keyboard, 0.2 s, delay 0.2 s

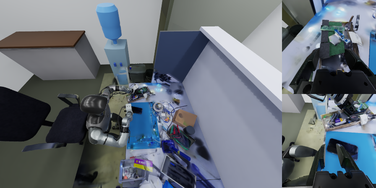R -116 791 320, -11 65 75, 99 3 12, 27. L -25 844 569, 73 60 32, 40 0 -91, 61. Camera 892, 0 85 53, 100 0 0

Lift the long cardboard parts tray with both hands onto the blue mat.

R> a8 f11 w25 q2 x1 L> a1 f1 s2 e1 x41
